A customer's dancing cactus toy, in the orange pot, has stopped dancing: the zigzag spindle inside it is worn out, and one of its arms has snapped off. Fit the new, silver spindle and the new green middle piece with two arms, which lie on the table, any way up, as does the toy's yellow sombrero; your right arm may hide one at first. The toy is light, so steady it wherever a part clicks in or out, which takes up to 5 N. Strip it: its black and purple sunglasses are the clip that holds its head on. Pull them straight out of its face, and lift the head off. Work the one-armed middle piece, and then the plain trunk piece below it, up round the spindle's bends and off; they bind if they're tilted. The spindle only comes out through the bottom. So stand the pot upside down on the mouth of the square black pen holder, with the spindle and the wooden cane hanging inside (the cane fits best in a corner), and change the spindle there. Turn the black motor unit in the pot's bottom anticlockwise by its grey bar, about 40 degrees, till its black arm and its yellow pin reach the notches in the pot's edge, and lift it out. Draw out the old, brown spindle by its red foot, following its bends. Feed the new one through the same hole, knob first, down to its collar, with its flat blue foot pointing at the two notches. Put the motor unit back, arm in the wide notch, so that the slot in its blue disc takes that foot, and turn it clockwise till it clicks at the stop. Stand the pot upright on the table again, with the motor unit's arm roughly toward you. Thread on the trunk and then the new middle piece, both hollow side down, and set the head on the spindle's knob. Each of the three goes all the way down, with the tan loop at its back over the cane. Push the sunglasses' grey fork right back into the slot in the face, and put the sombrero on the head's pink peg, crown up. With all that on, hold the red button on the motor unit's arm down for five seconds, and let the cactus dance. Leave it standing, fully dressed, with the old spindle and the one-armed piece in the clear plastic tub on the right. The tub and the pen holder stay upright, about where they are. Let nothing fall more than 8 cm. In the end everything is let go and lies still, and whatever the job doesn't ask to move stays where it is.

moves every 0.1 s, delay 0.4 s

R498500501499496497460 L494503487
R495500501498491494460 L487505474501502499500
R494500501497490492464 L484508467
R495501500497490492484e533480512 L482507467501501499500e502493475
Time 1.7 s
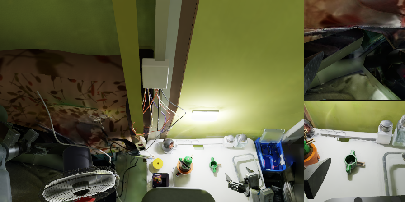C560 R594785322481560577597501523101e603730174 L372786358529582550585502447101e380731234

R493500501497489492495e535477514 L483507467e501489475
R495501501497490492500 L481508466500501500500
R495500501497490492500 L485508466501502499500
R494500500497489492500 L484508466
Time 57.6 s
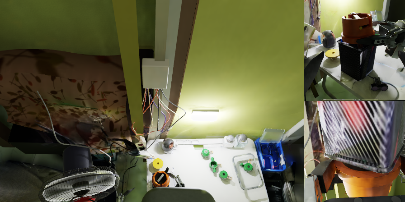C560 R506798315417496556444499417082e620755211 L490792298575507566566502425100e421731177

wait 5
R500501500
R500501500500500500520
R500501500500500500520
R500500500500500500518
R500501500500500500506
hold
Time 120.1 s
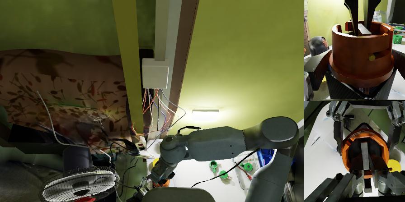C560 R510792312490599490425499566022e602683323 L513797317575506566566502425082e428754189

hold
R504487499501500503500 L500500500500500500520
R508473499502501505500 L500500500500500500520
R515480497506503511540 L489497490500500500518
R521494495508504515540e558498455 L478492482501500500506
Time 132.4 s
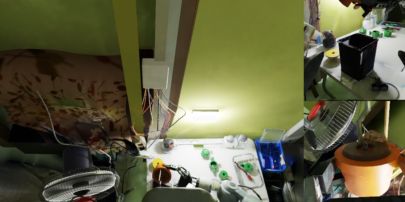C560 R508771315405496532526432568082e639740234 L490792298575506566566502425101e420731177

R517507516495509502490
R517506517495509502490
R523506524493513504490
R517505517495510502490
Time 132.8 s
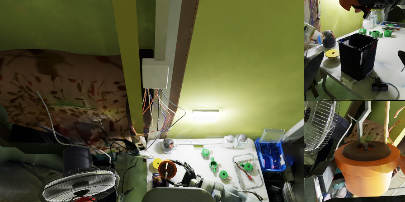C560 R516775323412496547542448574082e641737234 L490792298575506566566502425101e420731177

R516506516495509502490
R522506522494513504490
R517504517496509503490
R516506516495509503490
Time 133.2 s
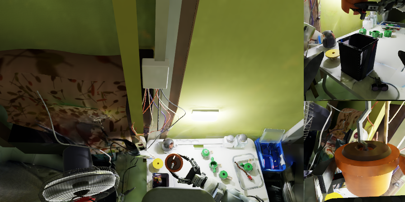C560 R522777330419498558553455572082e641737232 L490792298575506566566502425101e420731177

R522507523493513503490
R516505516496509502490
R514505514496508503490
R520511520493512505490
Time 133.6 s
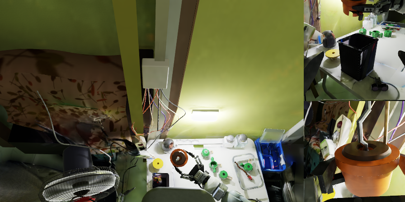C560 R529780337428500569564462567082e640737231 L490792298575506566566502425101e420731177

R519522519491511506490
R513529513491508507490
R508521507495504503490
R503522503495502503490
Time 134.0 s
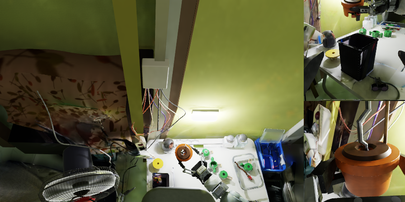C560 R537784345441505581577473558082e639740230 L490792298575506566566502425101e420731177

R502528503494501505490
R501531501494501506490
R503518502497501503490
R501514502497501502490
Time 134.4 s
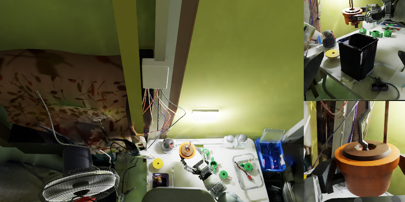C560 R541793349446509584582483554082e636744229 L490792298575506566566502425101e420731177

R501514502497501503490
R500515500497500503490e491510496
R501512501498500502490e492509496
R503509502498501502490
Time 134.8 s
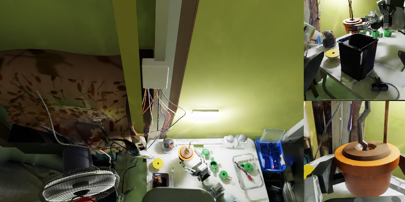C560 R541803349447512584583492554082e633748229 L490792298575506566566502425101e420731177

R502507502
R501505502499501502490
R500505501
R500505501
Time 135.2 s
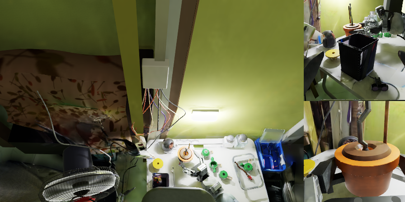C560 R541809349446514583584497555082e630751228 L490792298575506566566502425101e420731177

R500505501499500501490
R500503501
Re496503496
Re496503496
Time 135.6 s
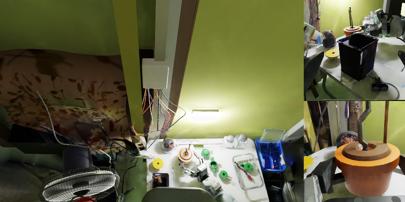C560 R541812349447515583584499554082e629753228 L490792298575506566566502425101e420731177

R502499501
R501499501
hold
hold
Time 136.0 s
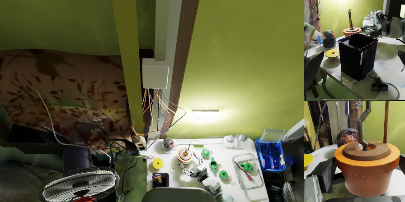C560 R541813349446515583584501554082e628754228 L490792298575506566566502425101e420731177

R501502501
R501505501
R500506500
R499504500
R499504500
R499504500
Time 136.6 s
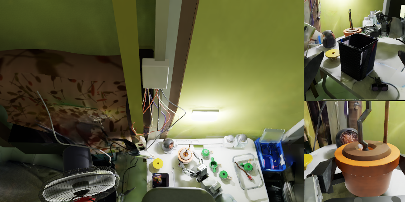C560 R541814349447515583584501554082e627754227 L490792298575506566566502425101e420731177

R499503500e493506495
R499502500e493505494
hold
hold
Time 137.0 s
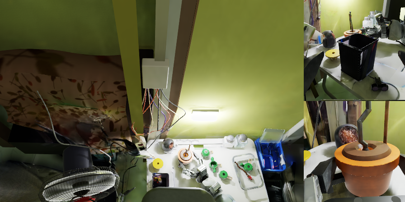C560 R541816349447515583584501554082e626755227 L490792298575506566566502425101e420731177

hold
hold
R500501500500500500520
R499501500500500500520
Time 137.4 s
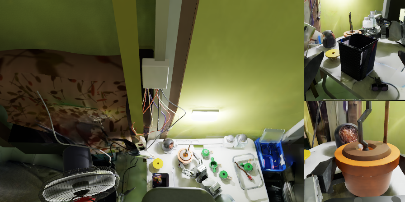C560 R541816349447515583584501554082e625757226 L490792298575506566566502425101e420731177

R499500500500500500518
R500500500500500500506
hold
hold
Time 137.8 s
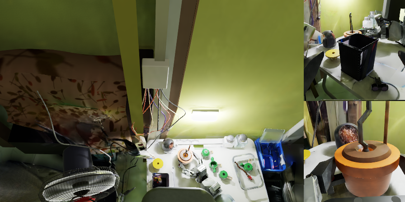C560 R541816349447514583584501554095e625757226 L490792298575506566566502425101e420731177

hold
R510487486
R519473472499500499500
R523474472494499493460
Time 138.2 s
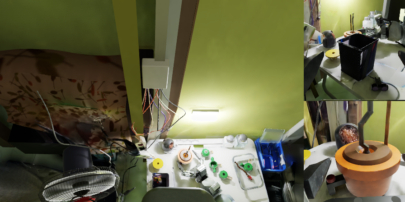C560 R541816349447514583584501554101e626755225 L490792298575506566566502425101e420731177

R521479479490498489460
R521481484489497487465
R520485484488497487484
R520487485488497487495
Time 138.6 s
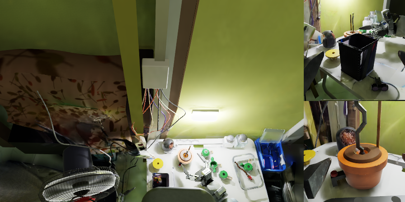C560 R547812343447519583584499554096e632746223 L490792298575506566566502425101e420731177

R519489485488496487500
R518491486488495487500
R518493487488495486500
R518495487487494486500
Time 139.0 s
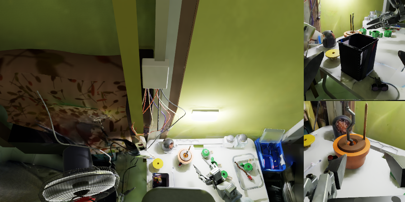C560 R558806336451542576582492557057e646721228 L490792298575506566566502425101e420731177

R518497488487494487500
R519498490488494487500
R519499491487494487500
R519501493487494488500
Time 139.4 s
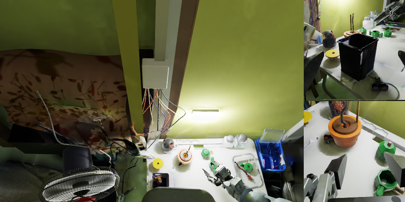C560 R568804331458565564577487563057e651693244 L490792298575506566566502425101e420731177

R518501496487494488500
R520504496487494488500e489480522
R519505498487493489500e488482527
R518508497487494490500
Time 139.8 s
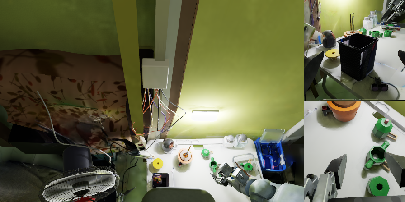C560 R576805326468583546569487571057e647672258 L490792298575506566566502425101e420731177

R515507500490495491500
R513506500492496493500
R507503500495498496500
R506503500496498497500e489492518
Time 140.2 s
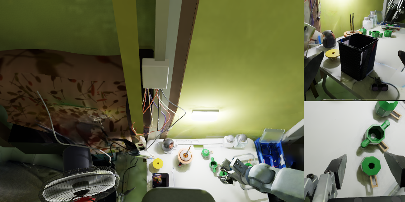C560 R585807324481595524559492580057e642664267 L490792298575506566566502425101e420731177

R505504498495498497500e487491522
R507504500495498496500
R507505500495498497500
R506504500496498497500
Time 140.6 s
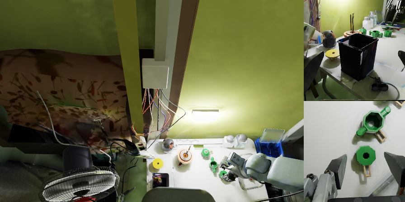C560 R588809323487598514555495584057e638661276 L490792298575506566566502425101e420731177

R507504500496498496500e484493521
R504503499497498498500e484492519
R503502500
R502501498
